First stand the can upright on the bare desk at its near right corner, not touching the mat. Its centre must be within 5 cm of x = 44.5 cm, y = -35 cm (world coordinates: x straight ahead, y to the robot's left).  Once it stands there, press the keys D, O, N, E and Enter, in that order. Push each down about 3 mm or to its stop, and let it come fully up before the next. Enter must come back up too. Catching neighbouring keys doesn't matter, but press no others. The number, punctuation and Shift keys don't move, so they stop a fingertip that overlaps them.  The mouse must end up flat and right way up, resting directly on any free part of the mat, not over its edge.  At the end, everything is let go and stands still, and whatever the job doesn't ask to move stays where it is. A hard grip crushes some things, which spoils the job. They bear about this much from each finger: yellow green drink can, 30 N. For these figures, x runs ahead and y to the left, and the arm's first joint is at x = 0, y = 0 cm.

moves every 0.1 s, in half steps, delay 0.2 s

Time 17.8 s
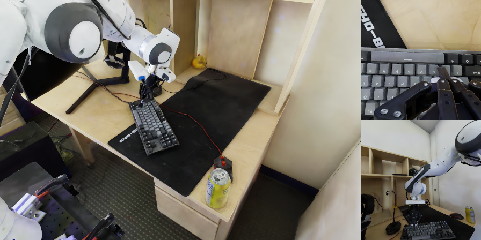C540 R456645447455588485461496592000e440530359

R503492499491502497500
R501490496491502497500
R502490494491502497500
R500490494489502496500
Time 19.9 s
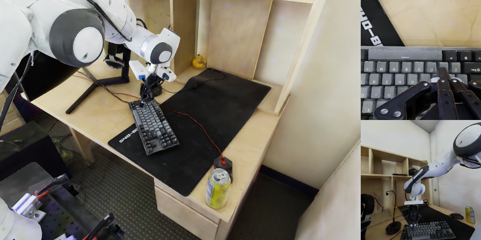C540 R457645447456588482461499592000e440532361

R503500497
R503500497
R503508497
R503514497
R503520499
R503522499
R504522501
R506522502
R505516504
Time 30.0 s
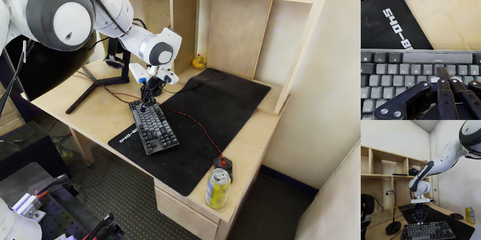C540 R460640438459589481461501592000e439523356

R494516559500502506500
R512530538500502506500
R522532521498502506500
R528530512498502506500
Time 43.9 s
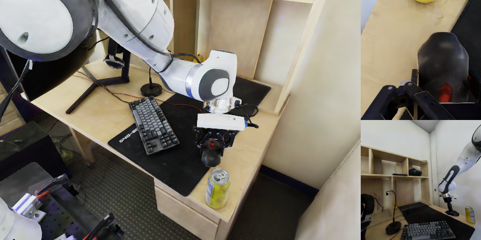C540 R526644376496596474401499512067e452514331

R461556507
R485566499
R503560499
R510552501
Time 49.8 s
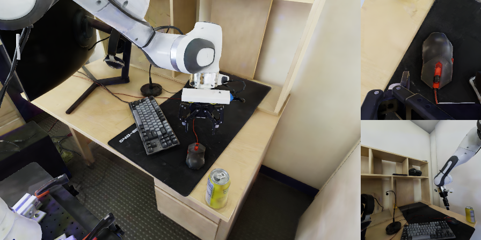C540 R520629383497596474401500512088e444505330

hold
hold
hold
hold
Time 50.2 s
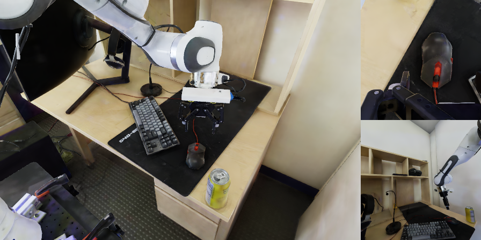C540 R520628383497596474401500512088e444505330

hold
hold
hold
hold
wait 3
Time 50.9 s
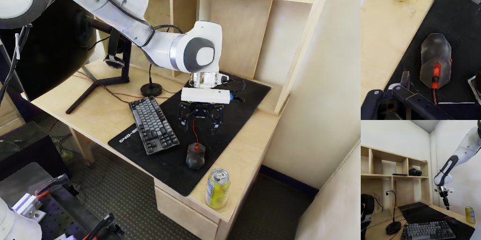C540 R519628382496596474401500512088e444505330

hold
hold
hold
hold
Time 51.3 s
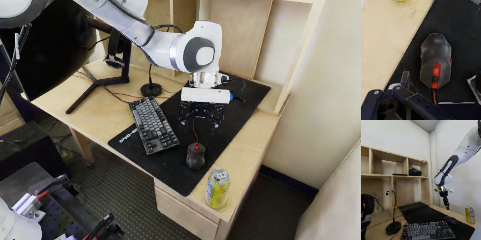C540 R519628382496596474401500512088e443505330

done
